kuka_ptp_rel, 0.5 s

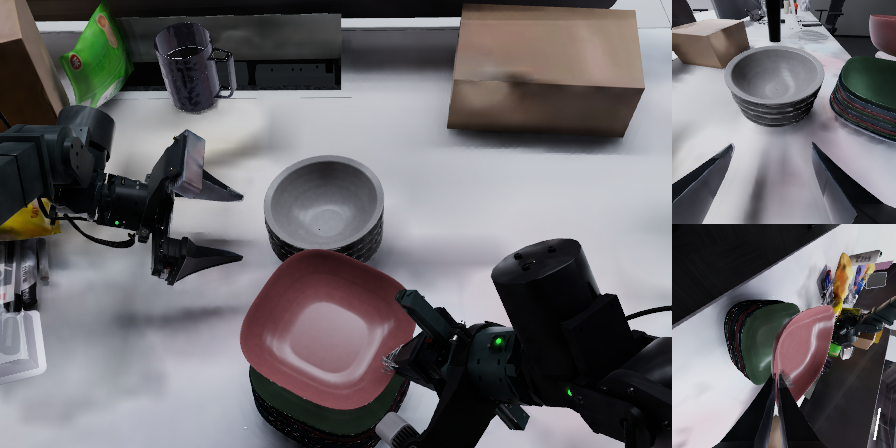R joints 33 76 47 -15 -19 -109, 278 -53 144, 37 65 -67, 33 58 74, 5. L joints -5 143 114 -49 64 76, 495 120 59, 4 -90 -43, -100 -5 2, 87. Camera 7 0 708, 60 0 -80, -3 -100 -2

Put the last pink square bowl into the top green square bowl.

R: PTP_REL {A1 -0.07, A2 5.07, A3 -4.45, A4 9.12, A5 -0.15, A6 -0.76}
R: GRIP(0.0)
L: GRIP(88.2)
